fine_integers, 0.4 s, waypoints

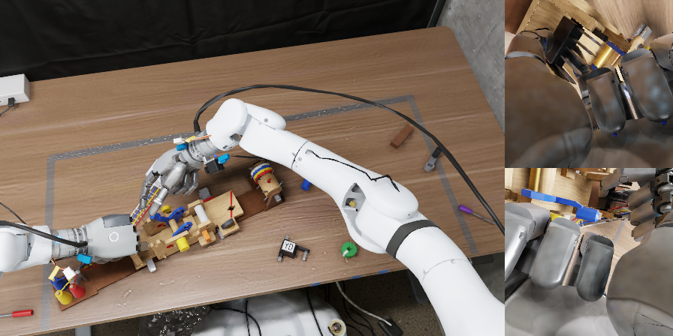R 483 215 172, -81 41 -41, -55 -30 78, 78, tips -73 -118 233, -71 -211 234, -30 -145 134, -9 -147 131, 10 -153 122. L 436 287 79, 34 -3 -94, 26 -96 12, 17, tips -58 154 222, -58 180 223, -30 153 127, -9 155 123, 10 161 115. Camera 47 80 1131, 46 -9 -88, -19 -98 0
48334,21544,17193,17710,-16440,-14982,7751,-7332,-11805,23338,-7108,-21103,23377,-2996,-14459,13416,-894,-14680,13053,997,-15350,12243,43625,28738,7939,29899,4336,5173,1709,-5837,15436,22154,-5754,18025,22282,-2982,15291,12708,-905,15485,12331,1035,16050,11513

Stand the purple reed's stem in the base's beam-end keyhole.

48913,17322,18213,18366,-17093,-14140,8032,-7310,-11881,23350,-7103,-21090,23379,-2993,-14454,13423,-897,-14685,13046,996,-15352,12241,43632,28406,11414,29661,5153,4795,2608,-5983,15168,22255,-5861,18308,22369,-2982,15291,12708,-899,15473,12348,1035,16050,11513
